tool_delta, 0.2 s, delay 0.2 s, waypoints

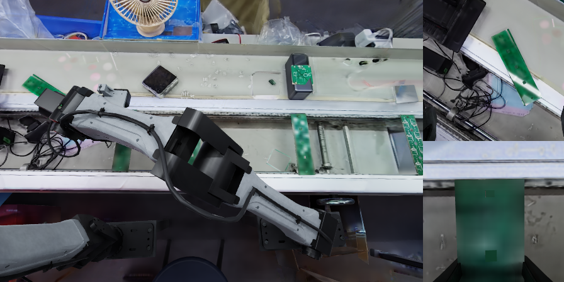R -226 570 219, 0 95 31, 100 0 -1, 43. L -466 342 246, -28 86 42, 83 0 55, 95. Camera 682, 3 95 31, 100 -3 0

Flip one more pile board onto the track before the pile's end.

R503498499501501502518 L500500500499501500501
